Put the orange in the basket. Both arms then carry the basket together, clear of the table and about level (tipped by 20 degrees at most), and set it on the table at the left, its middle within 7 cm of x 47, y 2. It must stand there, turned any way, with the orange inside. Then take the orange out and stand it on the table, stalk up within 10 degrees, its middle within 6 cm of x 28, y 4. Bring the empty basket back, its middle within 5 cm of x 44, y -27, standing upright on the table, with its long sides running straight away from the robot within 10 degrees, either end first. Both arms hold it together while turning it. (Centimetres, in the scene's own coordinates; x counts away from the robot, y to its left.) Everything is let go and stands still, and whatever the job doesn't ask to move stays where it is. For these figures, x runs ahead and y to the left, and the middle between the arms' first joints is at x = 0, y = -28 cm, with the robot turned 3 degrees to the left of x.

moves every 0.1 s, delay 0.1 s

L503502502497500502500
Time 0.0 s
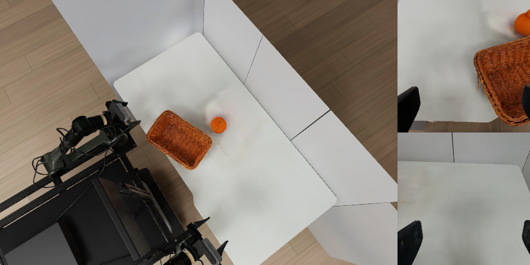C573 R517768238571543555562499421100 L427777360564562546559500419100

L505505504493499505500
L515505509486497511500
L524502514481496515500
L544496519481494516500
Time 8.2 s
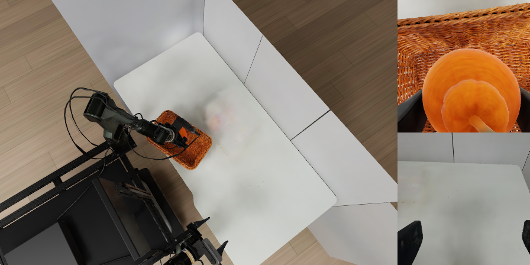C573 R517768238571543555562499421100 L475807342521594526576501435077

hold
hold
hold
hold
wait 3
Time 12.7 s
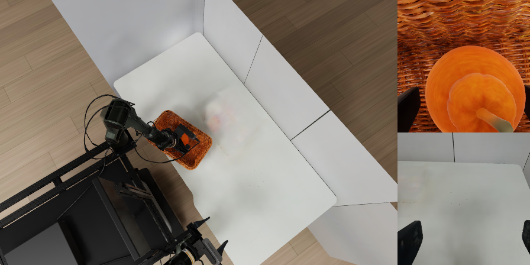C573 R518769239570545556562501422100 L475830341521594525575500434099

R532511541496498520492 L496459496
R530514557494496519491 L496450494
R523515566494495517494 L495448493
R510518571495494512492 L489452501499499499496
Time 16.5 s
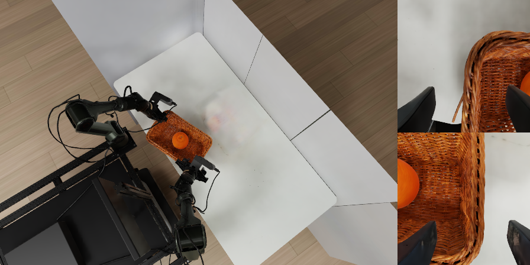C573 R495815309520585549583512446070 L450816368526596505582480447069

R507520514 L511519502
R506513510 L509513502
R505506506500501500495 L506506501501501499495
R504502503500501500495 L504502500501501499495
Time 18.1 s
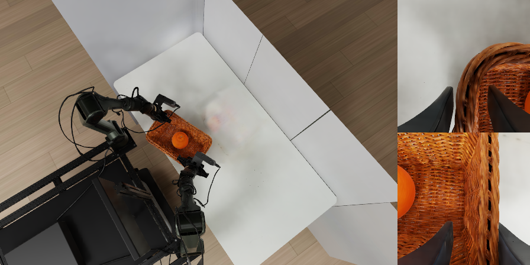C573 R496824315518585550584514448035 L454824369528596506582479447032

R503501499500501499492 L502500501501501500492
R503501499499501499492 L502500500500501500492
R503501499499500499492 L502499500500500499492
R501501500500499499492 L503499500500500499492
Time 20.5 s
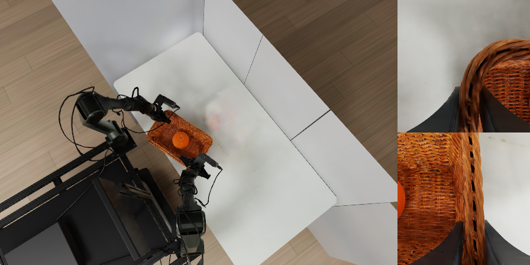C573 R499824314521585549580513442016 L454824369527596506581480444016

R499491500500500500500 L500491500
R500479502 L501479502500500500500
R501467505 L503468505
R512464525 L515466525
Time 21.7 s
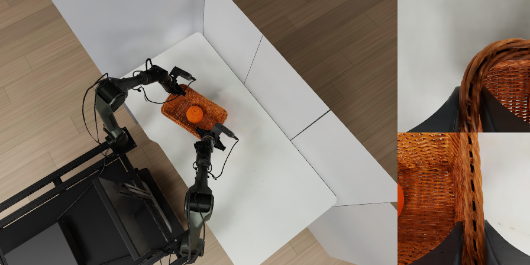C573 R518814348521585548580513441016 L473814403527596505580481444016

R530496558 L533495559500500499500
R525506550 L528505551
R521516542 L524515544
R511522524 L514521526
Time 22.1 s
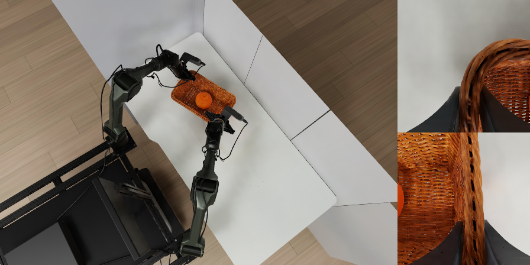C573 R529817367522585548580513441016 L484817422527596505581480444016

R503523510 L507522512
R499515503 L502513505
R500507503 L503505505
R499506502 L502503504
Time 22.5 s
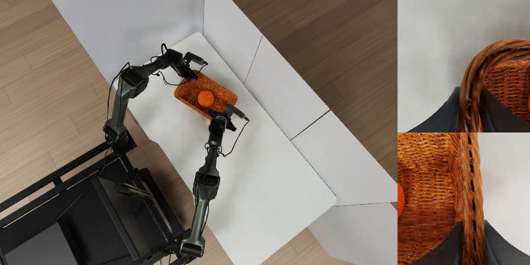C573 R531824371521586547579513441016 L486824426527596503581479445016

R497505501 L500502503
R496505500499499500540 L499502502501501500540
R496505500499499500540 L499502502501501501540
R497504500500499500539 L499501502501502501539
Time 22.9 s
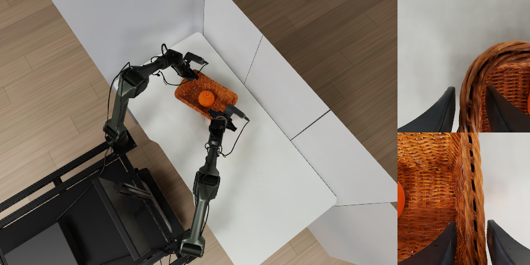C573 R531825372521586547580513441039 L487825426528596503581479446039

R499501500500500500520 L499499502502502501519
R500500500500500500507 L499498502502503501506
L499498502502504501500
L499497502503504501500
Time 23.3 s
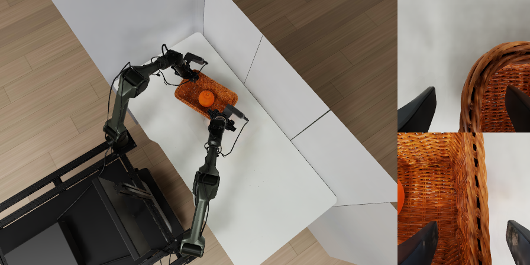C573 R531826372521586547580513441068 L487826426527596503582478448068

L499497502503504501500
L499497502502504501500
L499497502503504501500
L499497502503504501500
L499497502503504501500
L499497502503505501500
L499498502503505501500
L499498502502504500500
L499497502502504500500
L499498502502504500500
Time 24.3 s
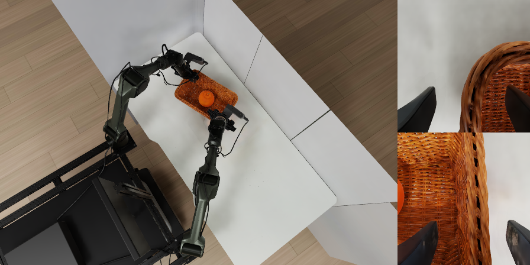C573 R531826372521586547580513441068 L487826426527596503582478447068

L499498502502503500500
L499498502502503500500
L499498502502503500500
L499498502502503501500
R498491495 L496488501502503501500
R495482490 L493478500502503500500
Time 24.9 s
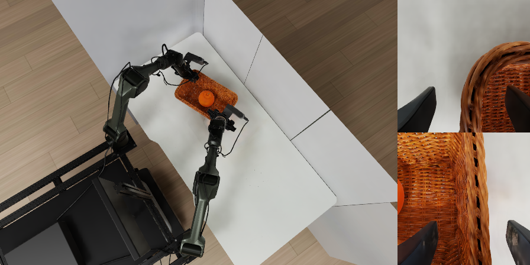C573 R531826371521586547580513441068 L487826426527596503582479447068

R491463479 L488456497502503501500
R487446472 L482438493502503501500
R484448470504508500500 L497447474506506504514
R482458471506516500500 L513462458510509507514
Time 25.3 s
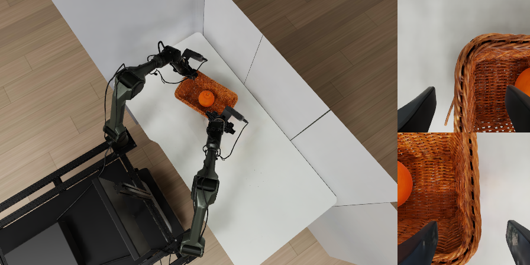C573 R528815364521586546579512440068 L486813425528596505581479445071

R482477475506523500500 L529482445513511509519
R484491479506526500500 L536494437514512509513
R486497482506527500500 L535501443512510507511
R488499481506528500500 L533504450511507505506
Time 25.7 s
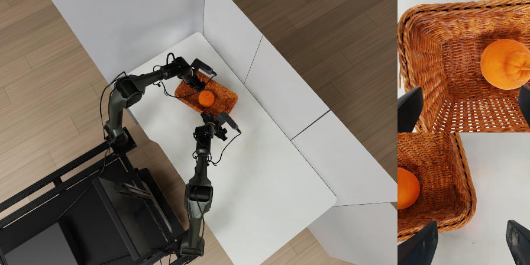C573 R522806357533583545563516424068 L495807406520597513576493435095

R489499480506528500500 L524505467508504503500
R490499479505528500500 L516508479505503502500
R491498480505527500500 L506506492503502501500
R491498480505525500500 L501503500
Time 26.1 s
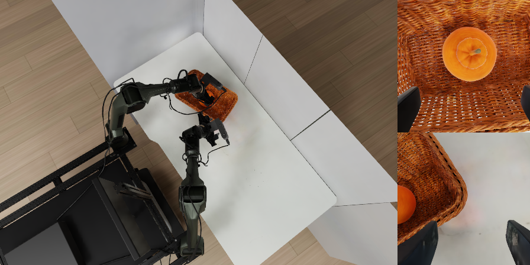C573 R517806352545580539537523410068 L504809393518597518574499432099

R494500483503520500500 L500500503502502501500
R497501486501514500500 L499500503502502501500
R500502490499508499500 L499500503502503501500
R502502494499504499500 L499499503502503501500
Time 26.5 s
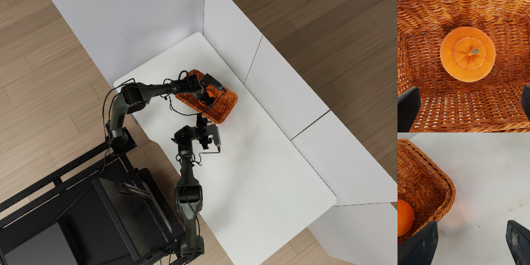C573 R514805348552579533518528406068 L504809393518597519574499433099

R502502496 L499499503502503501500
R502502497 L499500503502503501500
R502502497 L499499503502503501500
R502502497 L499499503502503501500
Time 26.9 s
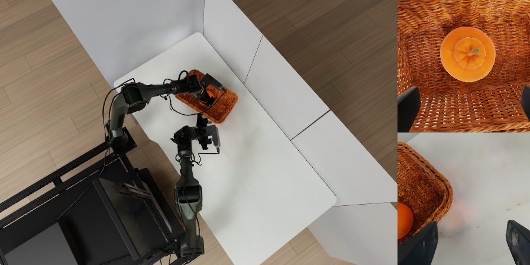C573 R514805348553579532516528405068 L504809393518597519574499433099

R502502497 L499500503502503501500
R502502497 L499499503502503501500
R501502497 L499499503502503501500
R501502497 L499499503502503501500
R501502497 L499499503502503501500
R501502498 L499499503502503501500
R500503498 L499499502502502501500
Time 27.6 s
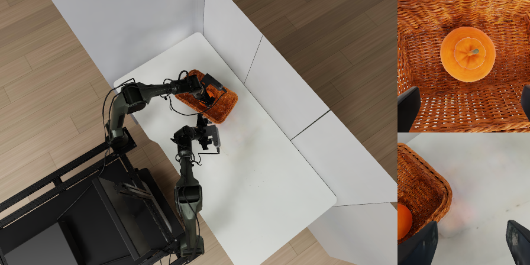C573 R515805347553578532516527405068 L504809393518596519574499433099

R500503498 L499500502
R500502498
R500503498
R500503498
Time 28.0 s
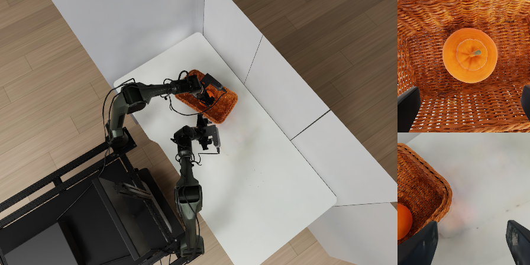C573 R515805347554578532516528405068 L504809394518596520573501432099

R500503498 L502504503
R500503498 L504509505501501500500
R500503498 L509521509
R500502498 L512530513501501500500
R500502499 L512535515
L511537515
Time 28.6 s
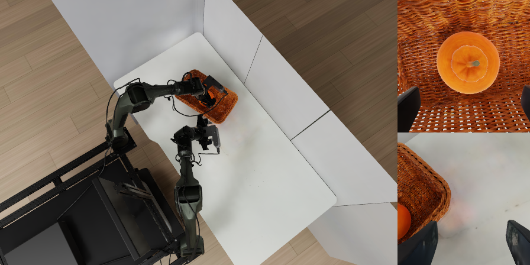C573 R515805347554578531516527405068 L506817395517597520572502431099

L509531514
L508526512
L506517510
L505510508
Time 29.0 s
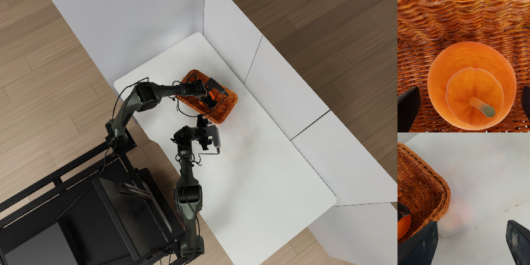C573 R515805347554578531516527405068 L508829398516597520572502430099

L504504506
L503500505
L502498505501499499494
L502498505501499499494
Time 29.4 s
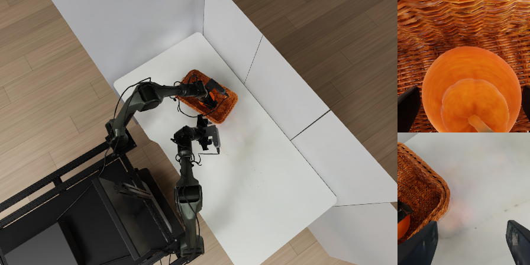C573 R515806347554578531516527405068 L509831399517597520571502430098

L501498504501499499489
L501498504500499499489
L501498503500499499489
L501499503500499499489
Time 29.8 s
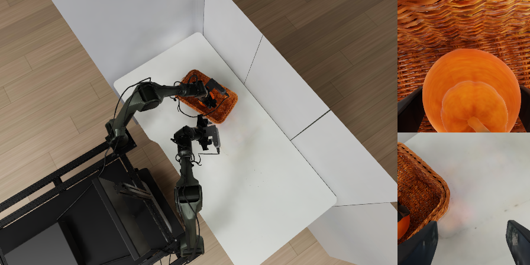C573 R515806347554578531516527405068 L509831399517596521571503430083

L501499503500499499489
L501499503500499499489
L501499503500499499489
L501499503500499499489
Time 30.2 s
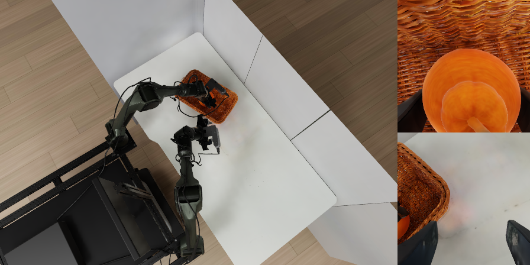C573 R515806347554578531516527405068 L509831399517596521571503430077

L501499503500499499494
L501499502500499499494
L501498501500499499494
L501499501500500499504
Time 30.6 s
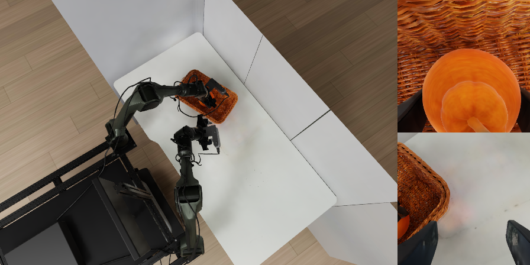C573 R515806347554578531516527405068 L509831399517596521571503430077

hold
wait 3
L499489499
L498479499
L496456498
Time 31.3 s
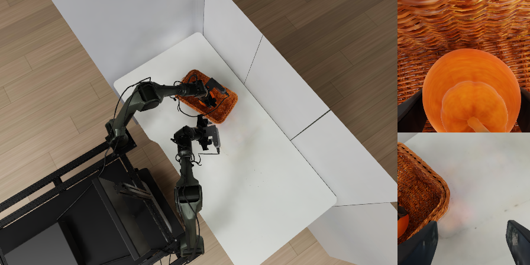C573 R515806347554578531516527405068 L509830400517596521571502430077

L494434498
L485424494500498500500
L476423490500497500500
L455447482500494500500
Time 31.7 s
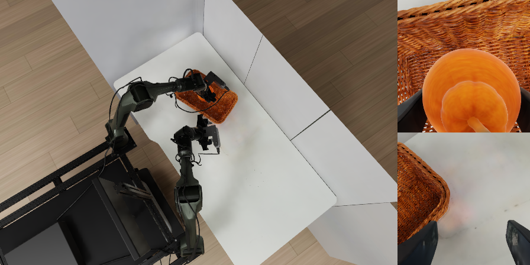C573 R515806347554578531516527405068 L507812400518596522572502431077

L440470475499492501500
L430489471499490502500
L429496473500489501500
L431496475501489499500
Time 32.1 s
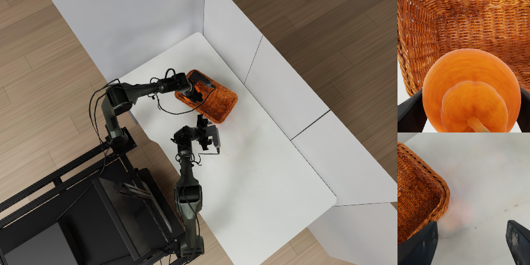C573 R515806347554578531516527405068 L487801392514597522578502438077

L432495476502489498500
L438510478502490498500
L443525481501491499500
L462546488501494499500
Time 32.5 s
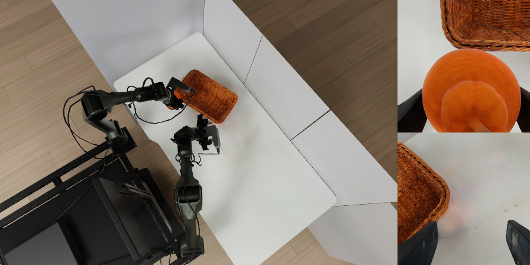C573 R515806347554578531516527405068 L465803383512596524585502447077

L479559494501496499500
L493559499502498498500
L500556501
L501546501
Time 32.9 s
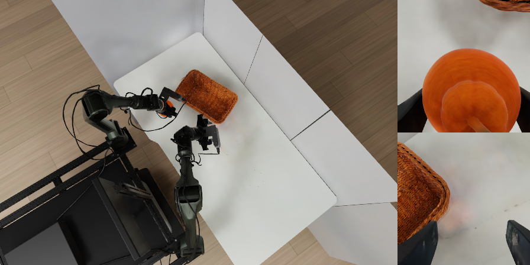C573 R515806347554578531516527405068 L457821380511596525587503451077

L501538500
L500526500
L499518499
L497510499
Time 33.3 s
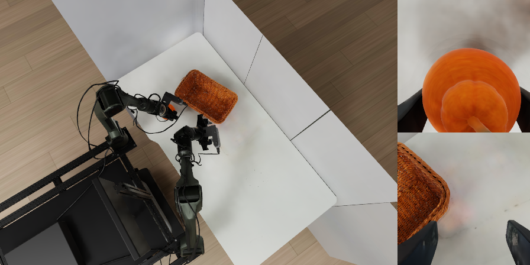C573 R515806347554578531516527405068 L458833381513596526587501451077

L496506499
L495503499500500502524
L495503499500500502524
L495502499500500502513
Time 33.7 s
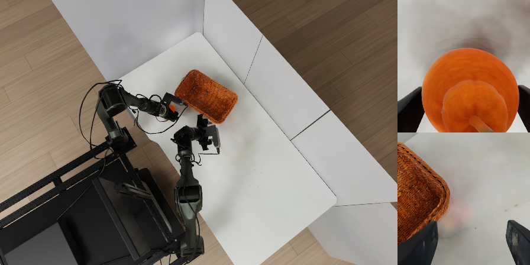C573 R515806347554578531516527405068 L458834381514595526587501451087

L495502499
L495502499
L495502499
L495502499
L495502499
L495502499
L495502499
L495502499
L495502499
L495502499
L497502500
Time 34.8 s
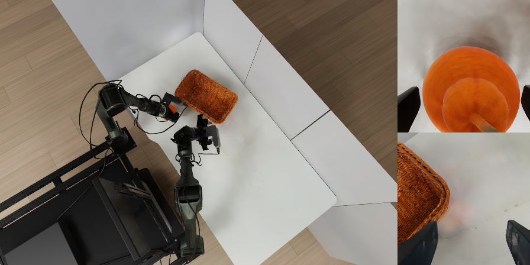C573 R515806347554578531516527405068 L458834381514596526587501451100

L498501500
hold
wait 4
L498490499
L498479497
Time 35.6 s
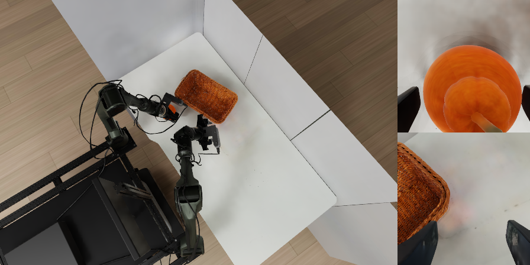C573 R515806347554578531516527405068 L457834381513596526587501451100

L496456494
L497437492
L506433502499508499500
L513438513498515499500
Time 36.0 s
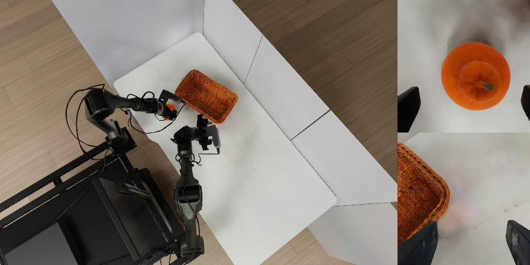C573 R515806347554578531516527405068 L456820380512595527587502452100

L522459529498523498494
L528476540498528497494
L532488545498530496489
L533493546498532496489
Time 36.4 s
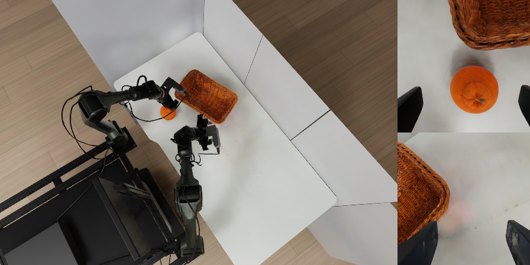C573 R515806347554578531516527405068 L462808390519596521574500433092

L534494547499532496489
L534493547499532495492
R501501507500500499500 L535494550499531495490
R502503513500500498500 L536494552498531495492
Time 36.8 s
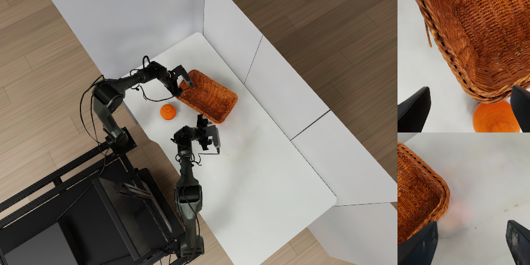C573 R515806347554578531516527405068 L473808407528596510546495411076

R503505525500499496500 L537498553499524496494
R504506534501498494500 L536501552499518497500
R504504530501498495500 L528502539499510498500
R503502523501498496500 L520501526499505498500
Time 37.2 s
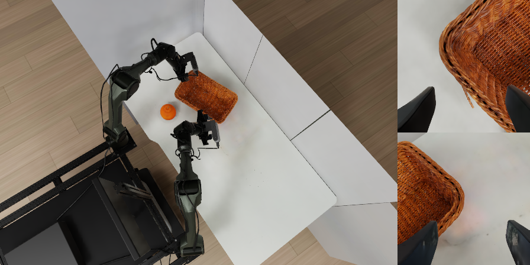C573 R515809355557576531517526405068 L484810426532595501523493403069

R502499512 L512498511499503499500
R501497506 L507496504
R501496503 L505494500
R501496502 L503494500
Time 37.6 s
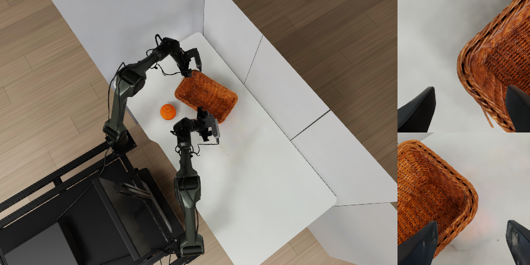C573 R516810359558575532519526405068 L487811431532595499521492402069

R500496502 L503494500
R500496502 L503494500
R500496502 L503494500
R501496502 L504494500
R501496502 L503494500
R500497501 L503495500
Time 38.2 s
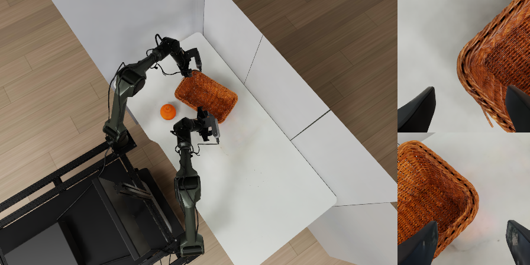C573 R516810359558575532519526405068 L487811431532595499520492402069

R501498501 L502496500
R501498501 L502496500
R500498501 L502497500
R500498501 L502497500
R500498501 L502497500
R500498501 L502497500
R500498501 L503497499
R500498501 L502497500
R500498501 L502497500
R500498501 L502497500
R500498501 L501497500
L501497500
L502497500
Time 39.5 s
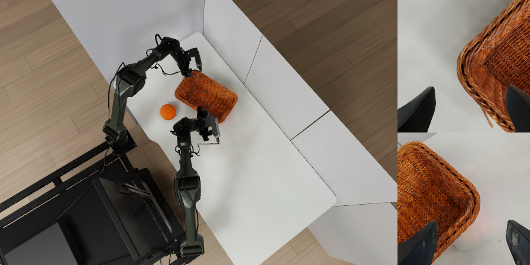C573 R516809359558574533519526405068 L487811431532595499520492402069

L502497500
L501498500
L501498500
L501498499
R505505503500501500500 L504503500
R509510505 L507507500500501498500
R519522510499503500500 L512518500
R527532514499504500500 L517528500500503498500
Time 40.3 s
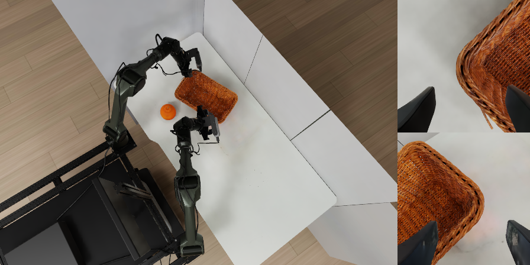C573 R516810361558574533520527406068 L488812430532595498519491402069

R531535513499503500500 L518530501
R530534510 L518529500
R522525508 L515519501
R514516507 L512511502
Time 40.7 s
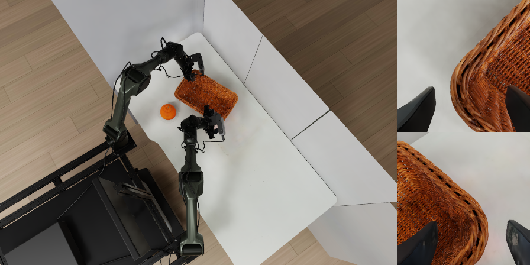C573 R525821364561574529516524404068 L491822430532595496517490402069

R508508505501500502495 L509504502502500498495
R503504504502500502495 L507500502502500498495
R501503503501500502492 L507498501502500499492
R501503502501500502492 L506498501502500499492
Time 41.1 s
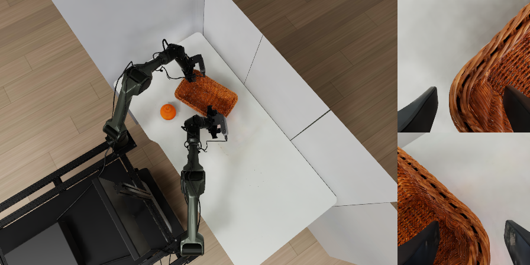C573 R528823365561574529516524404063 L492824430533594496517490402063

R502503501501500501492 L506498501502500499492
R502503501501500501492 L505499501502500499492
R502503500501500501492 L505499501502500499492
R502503500501500501492 L505499501502500499492
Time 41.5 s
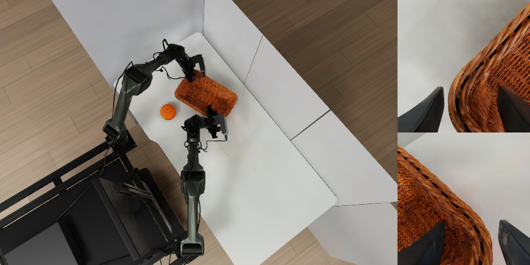C573 R528823366560574529516524404051 L493824430533594496517490402050

R502503500501500501492 L505499501502500499492
R502501501501501501492 L505499501502500499492
R503502499501501501492 L504499501501500499492
R503502499501501501492 L503499501501500499492
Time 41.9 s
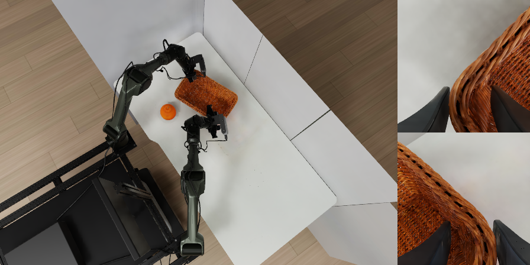C573 R527824366560574530517525405039 L493824430533594497517491402038

R502503499500501501492 L502499500501500500492
R503503498500501501492 L502499501501500500492
R503503498499501501492 L502499501501500499492
R502503498498499500492 L502499500501501499492
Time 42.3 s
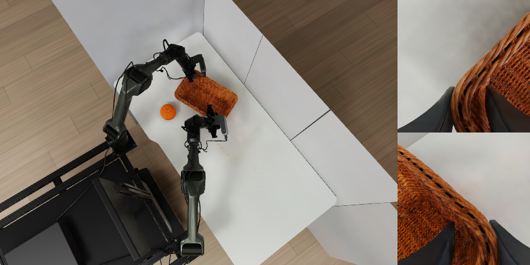C573 R528823367560574531515528405032 L493824430533594497519490402028

R502503498498498500492 L502499500501502500492
R501504499497497499492 L502500500502503500495
R501504499497497499495 L503500499502504500495
R501503499496496499506 L502500499502505500506
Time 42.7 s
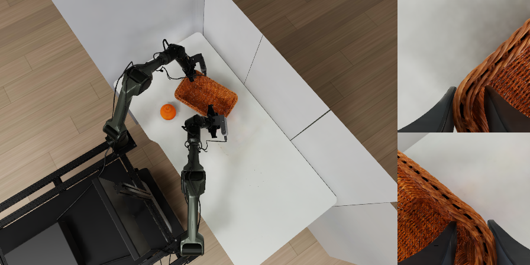C573 R528823366560574530512529405029 L493824431534594497522489403026

R501504499496496499500 L502500499502505500500
R501503499496496498500 L502500499502505500500
R501503499497496498500 L502500499502505500500
R501503499497496499500 L502500499502505500500
R501504499497496499500 L502500499502505500500
R501504499496496498500 L502500499502505500500
R502504499496496498500 L502500499502504500500
R502503499496496498500 L502500499502504500500
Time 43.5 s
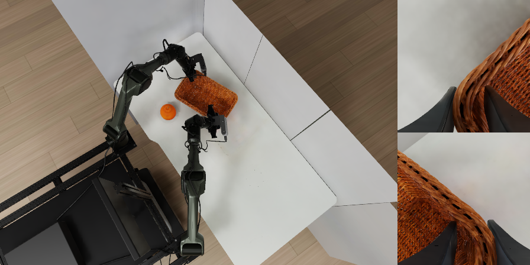C573 R528823366559575530512529405029 L493824431534594497521490403026

R501503500496496498500 L502500499502504500500
R501503500496496498500 L502500499502504500500
R501503500497495498500 L501500499502504500500
R501504500497495498500 L501500499502504500500
R501504500497495498500 L501500499501504500500
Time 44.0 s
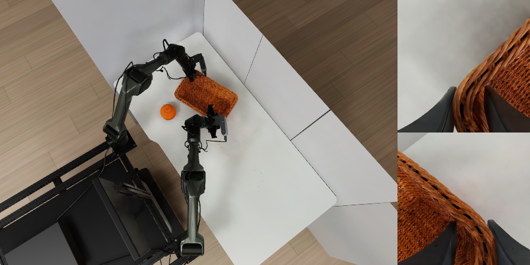C573 R528823366559575530511529405029 L494824431534594497521490403026

R502504499496495498500 L501500500501503500500
R502504499496495498500 L500500500501503500500
R502503500496495498500 L500501499501503500500
R502503500496495498500 L500501499501503500500
R501497500498497499500 L499496500501501500500
R500491500500500500500 L499492500500500500500
R502479499500498500500 L499480498500499500500
